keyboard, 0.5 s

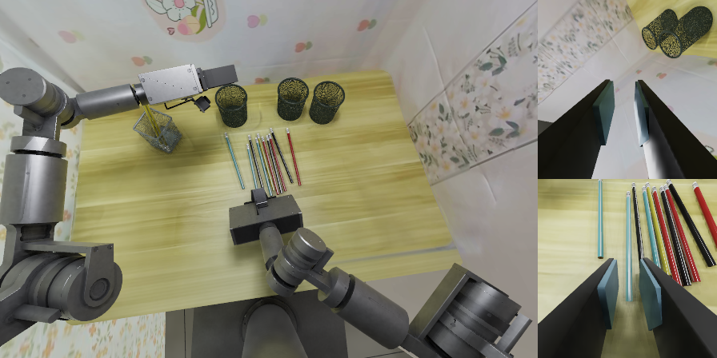R -8 609 146, -15 74 66, 97 -1 23, 19. L -68 378 330, 90 14 41, -36 78 52, 19. Camera 640, 3 95 30, 100 -3 0

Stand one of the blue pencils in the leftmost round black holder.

R> f2 w2 L> x1
